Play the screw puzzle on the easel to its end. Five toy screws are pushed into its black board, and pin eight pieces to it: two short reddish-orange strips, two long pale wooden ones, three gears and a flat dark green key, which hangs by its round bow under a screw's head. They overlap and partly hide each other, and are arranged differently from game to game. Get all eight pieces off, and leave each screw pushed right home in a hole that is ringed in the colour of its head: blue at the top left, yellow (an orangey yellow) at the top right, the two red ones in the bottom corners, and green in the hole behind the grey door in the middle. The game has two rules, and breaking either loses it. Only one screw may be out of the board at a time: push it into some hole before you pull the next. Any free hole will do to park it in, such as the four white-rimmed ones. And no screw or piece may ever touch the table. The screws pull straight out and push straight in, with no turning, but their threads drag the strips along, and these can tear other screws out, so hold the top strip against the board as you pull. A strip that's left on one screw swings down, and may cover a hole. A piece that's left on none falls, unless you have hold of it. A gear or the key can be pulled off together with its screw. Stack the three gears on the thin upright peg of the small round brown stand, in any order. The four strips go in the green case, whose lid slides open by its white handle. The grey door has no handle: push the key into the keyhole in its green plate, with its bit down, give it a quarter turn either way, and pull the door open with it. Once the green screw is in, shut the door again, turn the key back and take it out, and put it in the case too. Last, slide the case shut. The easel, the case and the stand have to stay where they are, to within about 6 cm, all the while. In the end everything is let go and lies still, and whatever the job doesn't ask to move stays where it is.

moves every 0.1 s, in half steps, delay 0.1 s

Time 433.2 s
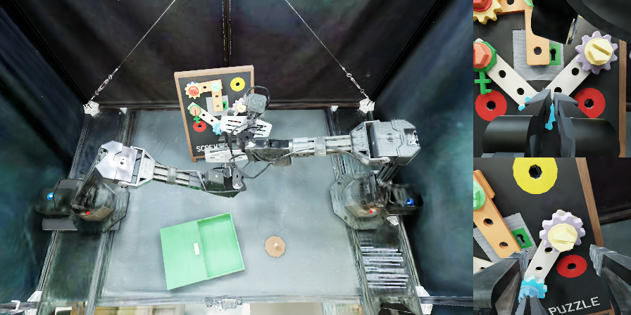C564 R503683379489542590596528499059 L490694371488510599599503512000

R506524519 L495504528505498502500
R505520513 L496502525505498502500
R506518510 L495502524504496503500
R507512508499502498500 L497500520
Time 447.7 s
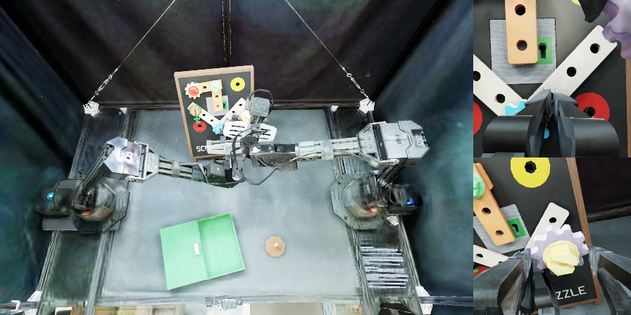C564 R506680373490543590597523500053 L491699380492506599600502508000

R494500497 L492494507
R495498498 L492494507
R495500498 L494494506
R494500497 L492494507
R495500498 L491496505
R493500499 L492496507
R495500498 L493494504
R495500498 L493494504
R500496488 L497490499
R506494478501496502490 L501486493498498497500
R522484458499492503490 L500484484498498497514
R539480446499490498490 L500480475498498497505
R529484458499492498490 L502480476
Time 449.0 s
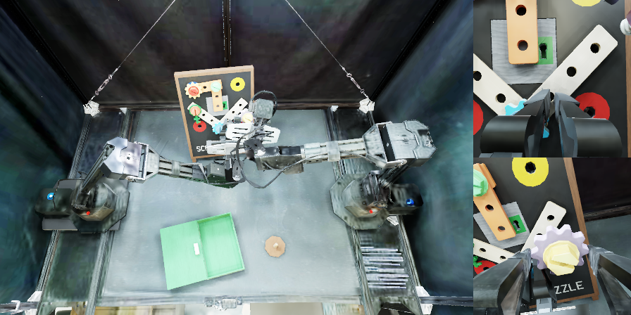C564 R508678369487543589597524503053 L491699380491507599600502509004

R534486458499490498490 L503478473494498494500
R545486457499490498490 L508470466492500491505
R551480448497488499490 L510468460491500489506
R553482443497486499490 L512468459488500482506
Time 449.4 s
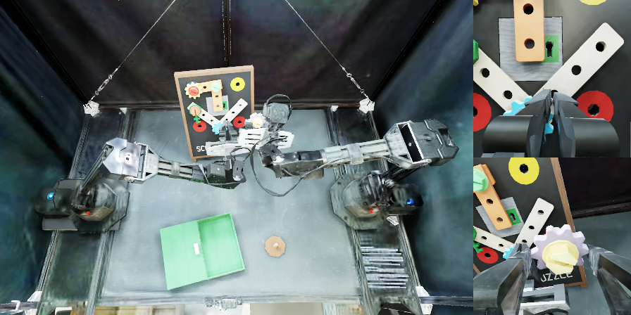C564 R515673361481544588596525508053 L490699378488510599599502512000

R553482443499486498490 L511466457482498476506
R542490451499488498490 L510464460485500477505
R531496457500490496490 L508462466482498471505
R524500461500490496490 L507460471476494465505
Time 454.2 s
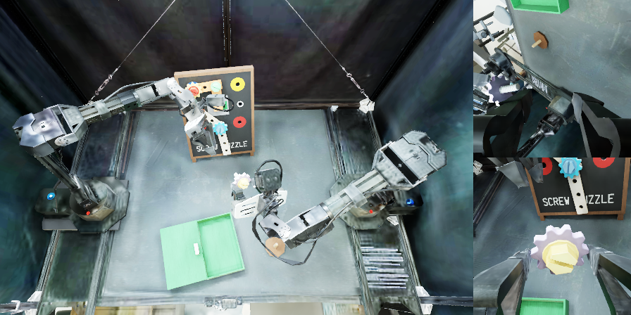C564 R502682316456546578590528534053 L484685341555562444501567575039

R495506496 L518498474459482496505
R495506496 L517498472460484497500
R495504496 L517500472458484498500
R495506496 L517498472460482497500
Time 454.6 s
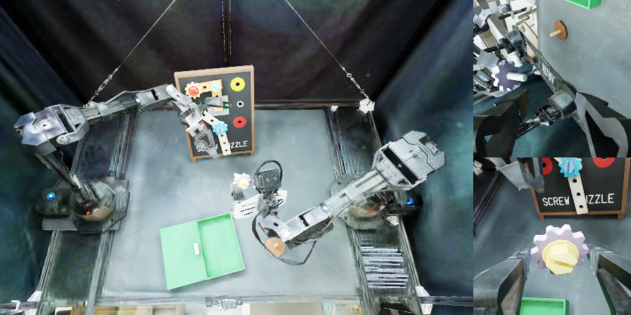C564 R502682316456546578590528534053 L485686339562547437493583555045

R495506496 L517498472461482499500
R494504497 L516498475459482500500
R495506496 L516498471459484500506
R495506496 L516500468459484500506
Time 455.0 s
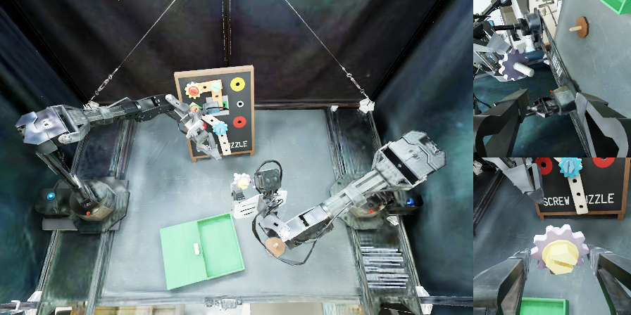C564 R502682316456546578590528534053 L486686336570532436486594532046

R495506496 L517500470460484502506
R495506496 L516500468460484502500
R494504497 L515500466460484502500
R495504496 L517500461460484502500
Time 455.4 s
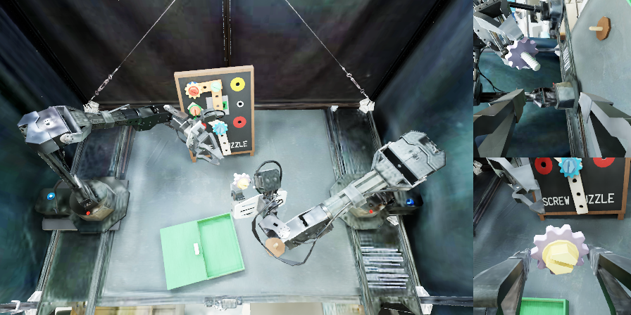C564 R502682316456546578590528534053 L488688335578519440481598506053

R496504497 L521500463458486503505
R496504497 L521500463458488503505
R498502497 L528498464463490503500
R496504497 L531496462469494501500
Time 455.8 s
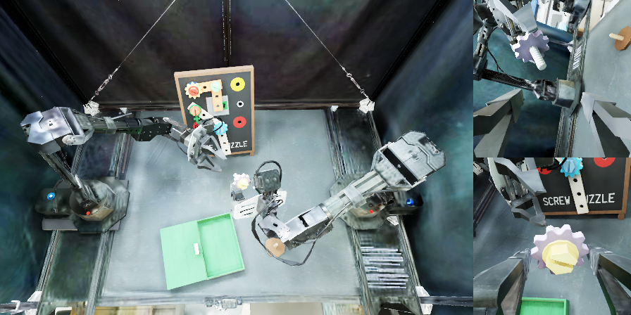C564 R502682316456546578590528534053 L490689332584507446479595479057

R496502497 L526494465478498498500
R498504497 L524496468486500499500
R496502497 L523494471490502499500
R497502495 L523494471492502498500
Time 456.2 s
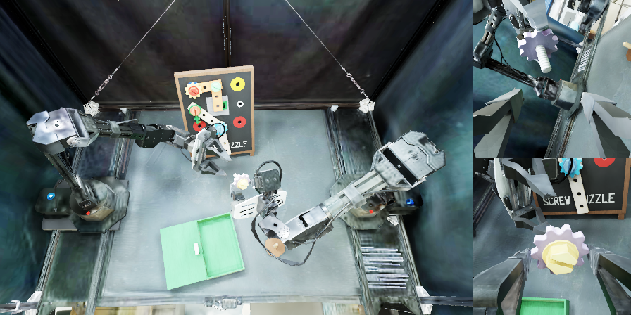C564 R502682316456546578590528534053 L494689330586501449479592466057

R496504497 L523490471495502496500
R496504497 L521490472
R498502497 L521488472500504496500
R498502497 L521488472500506496500
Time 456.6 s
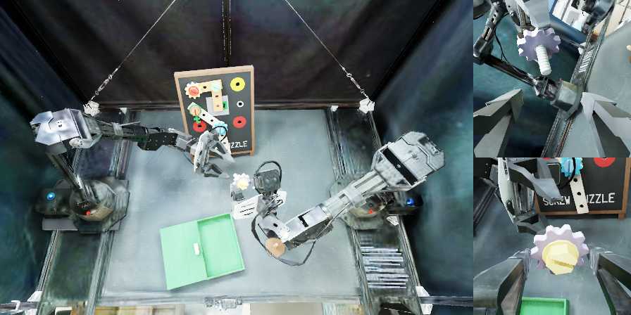C564 R502682316456546578590528534053 L496689328587499451479590462057

R498504497 L518488474500506496500
R499502498 L515490478502504495500
L512486480502504495500
R496502497 L510488481504504495500
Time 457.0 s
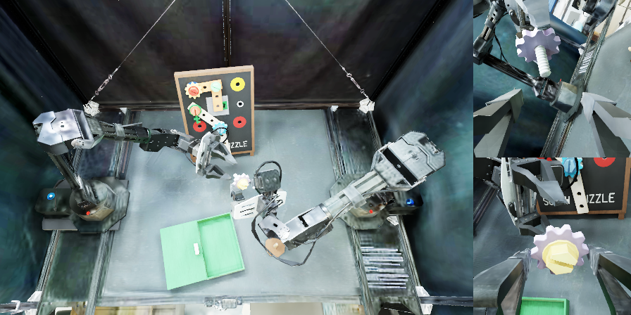C564 R502682316456546578590528534053 L497689328587499451479589461057

R498504497 L508488477504506495500
R498504497 L509486479503506494500
R497504499 L508486477502506495500
L508486477502506495500
R498504497 L510486481502506495500
R498504497 L510486481503506494500
R498504497 L508486477502506495500
R499500498 L509486479503504494500
L509486479503504494500
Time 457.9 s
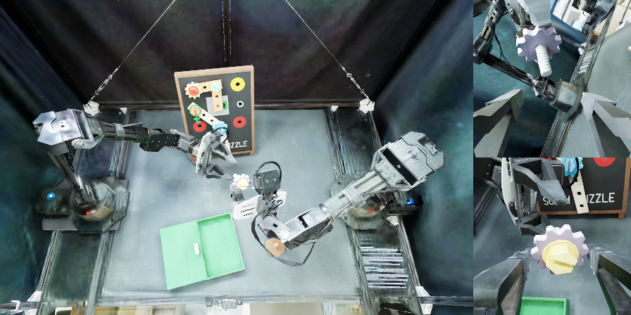C564 R502682316456546578590528534053 L498689328587499451479590461057

L509486479504506495500
L508486477504506495500
L508488477504506495500
L506486478502506495500
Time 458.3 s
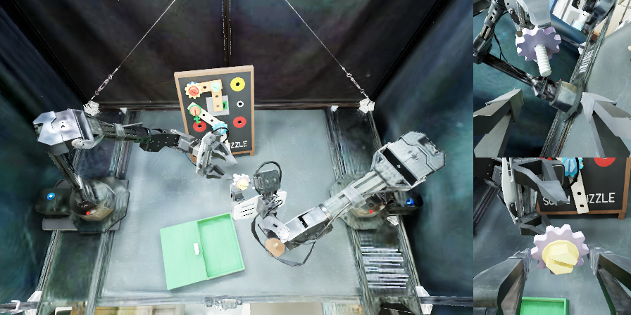C564 R502682316456545578590528534053 L498689328587500451479590461057

L507486480502506495500
L507486480502506495500
L506486478502506495500
L507486480503506494500
L508486482503504494500
L508486482503504494500
L507488480502506495500
L506488478504506495500
L507488480504506495500
L507488480504504495500
L507488480502504495500
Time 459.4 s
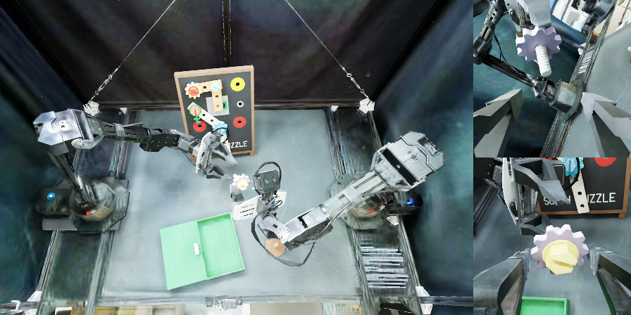C564 R502683316456545578590528534053 L497689327587499451478590461057

L507486480502506495500
R500500500 L507482475505506493500
R501498502 L506480469507508492500
R502496503 L506474465507508492500
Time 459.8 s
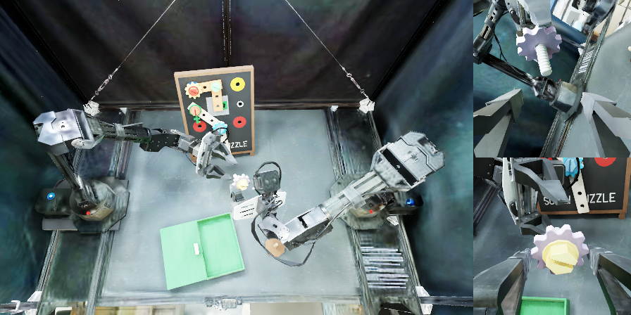C564 R502683316456545578590528534053 L498689327587499451479590461057

R504496507 L505472463509510491500
R502494508 L506470465509510491500
R504496507 L507474471509508491500
R504494507 L507474475506506490500
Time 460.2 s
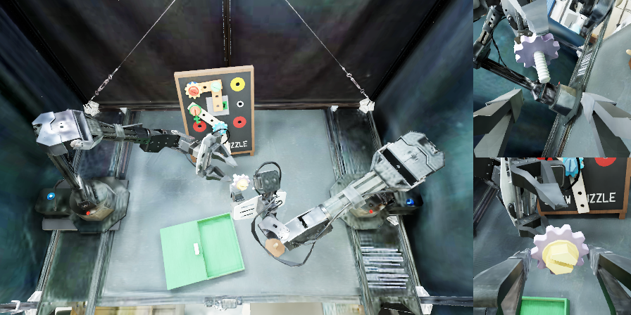C564 R502683316456545578590528534053 L498689325586500449478590463057

R504494507 L505474476506506490500
R504494507 L507476475504506491500
R504496507 L506476478506506490500
R502498508 L506476478506506490500
R503500505 L505476476504506491500
R503500505 L506476478505504493500
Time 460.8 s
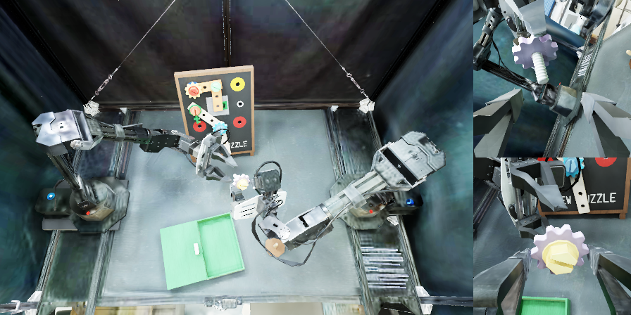C564 R502682316456545577589529534053 L497689325586500449479590463057

R503500505 L508476477505504493500
R503498505 L506476478504506491500
R503500505 L505476476504506491500
R503500505 L506476478504506491500
R503500505 L506478478505506493500
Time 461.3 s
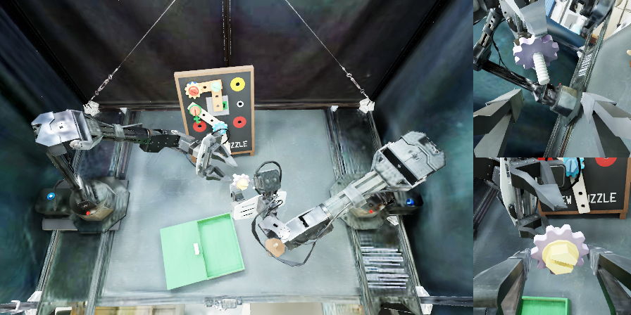C564 R502682316456545577589529534053 L498688325586500449479591463057

R503498505 L506478478505506493500
R503500505 L507478480505504493500
R503500505 L506478478504504491500
R503498505 L506478478504506491500
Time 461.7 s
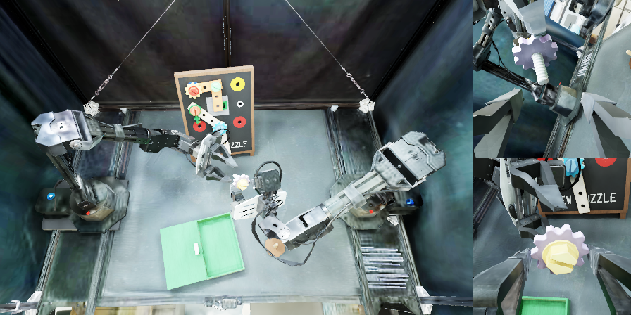C564 R502682316456545577589529534053 L498688325586500449479591464057

R503500505 L506478478505506493500
R503500505 L505478476505506493500
R503500505 L506478478505504493500
R503498505 L505478476505506493500
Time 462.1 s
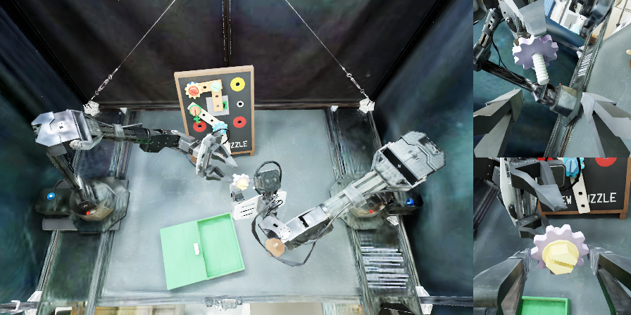C564 R502682316456545577589529534053 L498688325586500449479591464057

R503500505 L506478478502506492500
R503500505 L505476476504506491500
R503498505 L506476478502506492500
R502498503 L506478478503504494500
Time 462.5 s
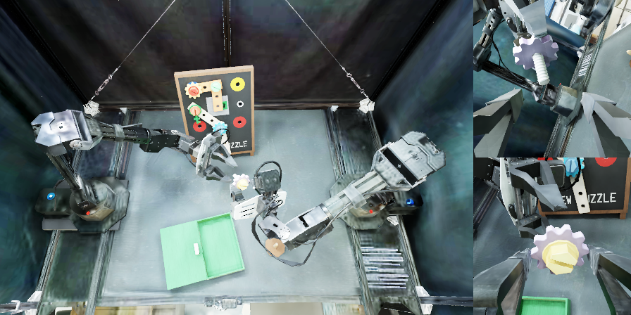C564 R502682316456545577589529534053 L498688325586500449479591464057

R503500505 L506478478503504494500
R503500505 L514462467504504491500
R502500503 L520442454503504489500
R503500505 L525436442501504490500
R503500505 L528438443500502491500
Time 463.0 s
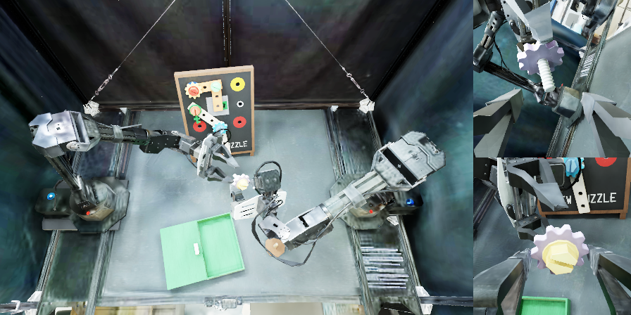C564 R502682316456545577589529534053 L499686323586499450480591463057

R503500505 L523448451501502493500
R503500505 L520454454502502492500
R503500505 L515462462502504492500
R503500505 L511466466502504492500
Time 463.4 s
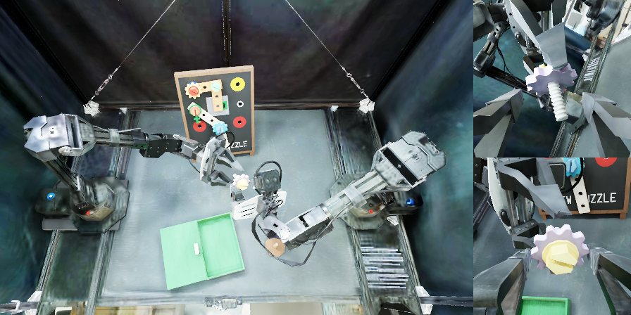C564 R502682316456545577589529534053 L502682318587499451480590462057

R503500505 L507484468503506494500
R502500503 L504500466503506496500
R502500503 L503506464503506496500
R503500505 L503512464503506496500
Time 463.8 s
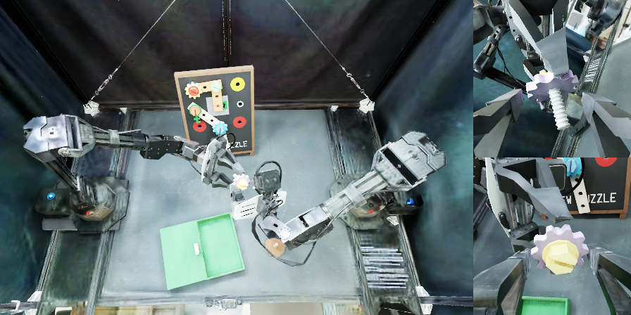C564 R502682316456545577589529534053 L503681317587499451480591462057

R503498505 L505506463503506496500
R503500505 L509496463503506496500
R502498503 L508486457504506495500
R502498503 L508478449505508493500
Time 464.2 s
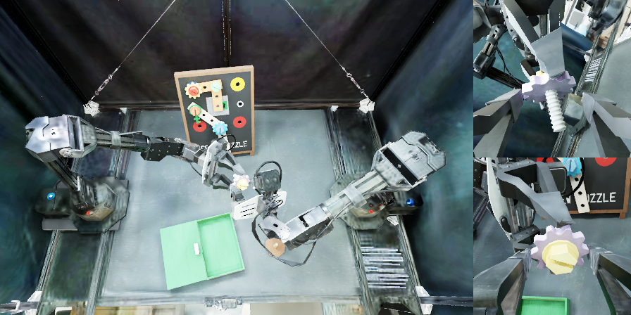C564 R502682316456546577589529534053 L504682316588498452481590462057

R503500505 L506484453501506493500
R501498506 L504490454496506493500
R501498506 L502498458494506494500
R502498508 L501496469483502491500
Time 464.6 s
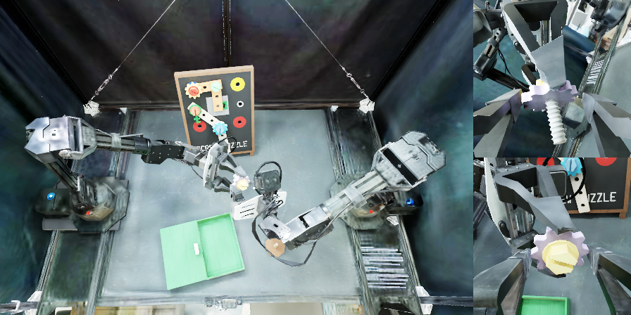C564 R502682315456546577589529534053 L505681314588496453483590460058

R502498508 L500494475474498487500
R501498506 L500492475474496487500
R502498508 L501494477478496489500
R501498506 L501494477489500492500
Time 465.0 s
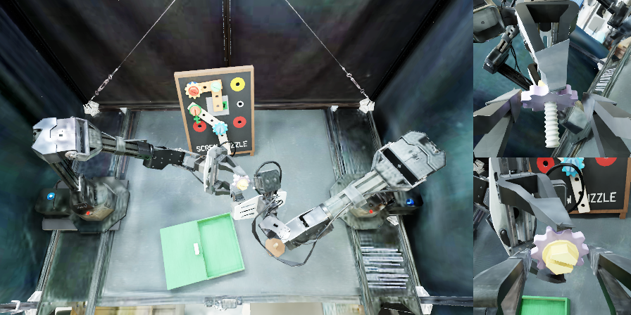C564 R502682316456546577589529534053 L505681314589485458489584447058

R501498506 L501496477496504493500
R503498505 L501498477500504496460
R501498506 L501496477503504496460
R501498506 L500500475503504498460
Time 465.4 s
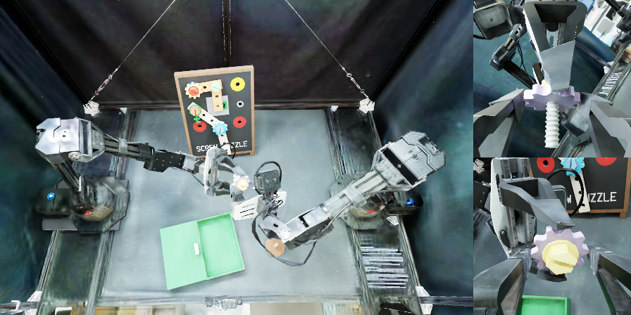C564 R502682316456546577589529534053 L505680314590481460492581443052

R503498505 L500498475503504498460
R504496507 L499498473503506498460
R504500507 L499500473503506498490
R504498507 L500498475503504498490
R504498507 L500500475503504498490
R502496508 L500500475503506498490
R501496506 L499498473503506498490
R501496506 L500500475503506498490
R501496506 L499498473503506498490
R501496506 L500496475503506496490
R502496503 L500496472503506496490
R503498505 L500496475503506496490
R501496506 L500496475503506496490
R502498503 L500498475503506498490
R501498506 L500498475
R501498506 L500498472503506498490
R501498506 L500498472503506498490
R501498506 L499498473503506498490
R503498505 L499498473503506498490
R503498505 L500500475503506498490
R502496503 L500498475503506498490
R502498503 L500498475503506498490
R502498503 L499498473503506498490
R502498503 L500498472503506498490
R502498503 L500498475503506498490
R502496503 L500498472503506498490
R501496506 L500496475503506496490
R501496506 L500498475503506498490
R501498506 L500498475503506498490
R503498505 L499498473503506498490
R502498503 L499498473503506498490
R500500504500502500514 L500498472503506498490
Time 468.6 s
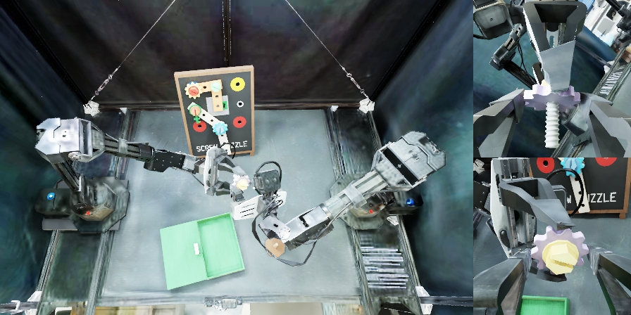C564 R502682316456546577589529535053 L505680314590481461492582443052

R499502503499502498506 L499498473503506498490
R500502500499502498505 L500498475503506498490
R499502494 L500498475
R505492488496502505500 L500496475503504496490
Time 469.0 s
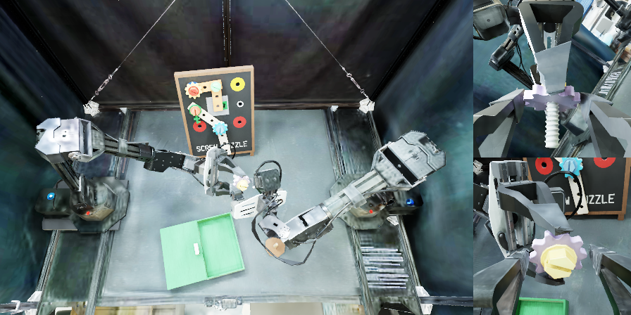C564 R502682316456545578590528534058 L505681314590481460492582443052

R510480481494502506500 L500496475
R513480479488508516500 L499494473503506496490
R510480474481510524500 L498498471503506498490
R510488476477514529500 L499498473503506498490
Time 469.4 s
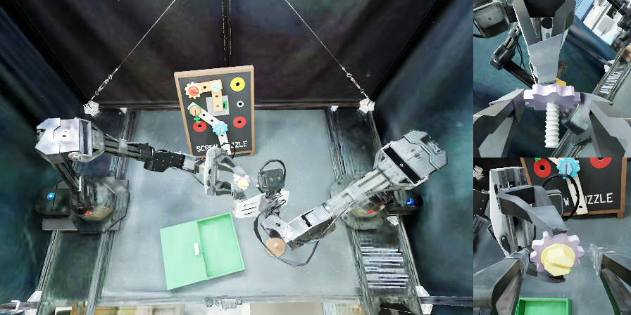C564 R504680316457546578589534530059 L505681314590481461492582443052

R507494480476516532500 L499496473503506496490
R505496481477514529500 L500494475503506496490
R504498479480512525500 L500494475503506496490
R504500482486506517500 L501494477503504496490
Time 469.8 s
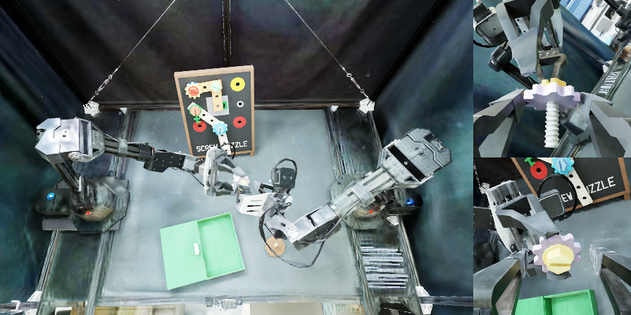C564 R505678314456547577583553515059 L505681314590482460492582443052

R501504481492500507500 L501494474501506497490
R499506487 L501494477
R499508487 L500494475501506497490
R498508488 L500494475503504496490
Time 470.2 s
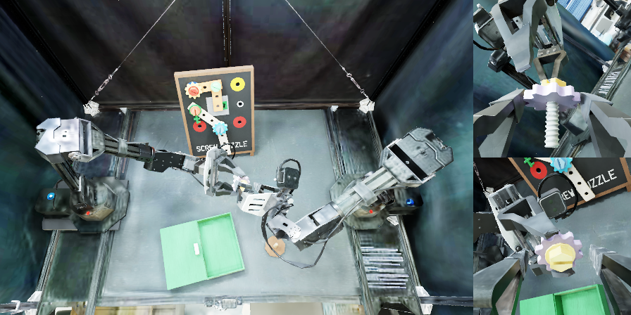C564 R505677314456547576581558511059 L505681314590482460492582443052

R494508490 L501494477
R496510489 L501494477501504497490
R497510490 L500492475503506496490
R497510490 L500494475503506496490
R497510490 L500494475503506496490
